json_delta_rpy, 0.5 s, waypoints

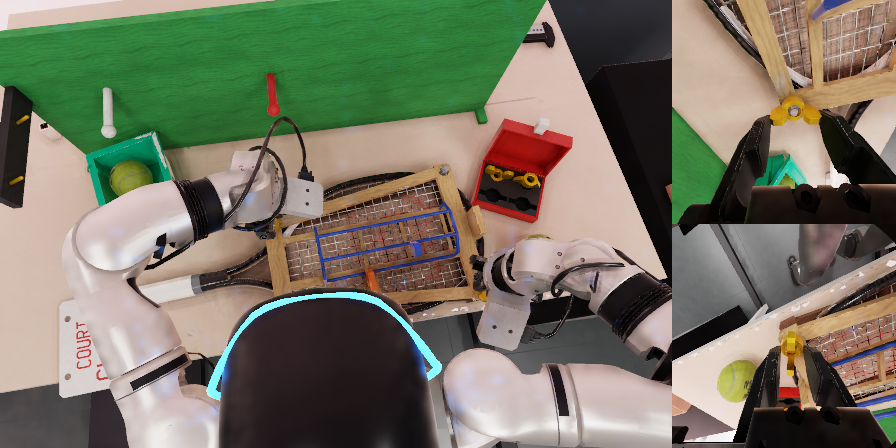R 137 -242 68, 1 0 -100, 38 93 0, 24. L 280 77 68, -1 0 -100, -99 12 1, 45. Camera 59 -4 692, 31 -4 -95, -11 -99 0

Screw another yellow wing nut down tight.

{"right": {"position": {"x": 0.0, "y": 0.1, "z": 0.0}, "rotation": {"roll": -0.2, "pitch": 0.0, "yaw": 0.0}, "grip": 0.00}, "left": {"position": {"x": -1.6, "y": -0.1, "z": -1.9}, "rotation": {"roll": 0.0, "pitch": 0.2, "yaw": -45.0}, "grip": 0.42}}
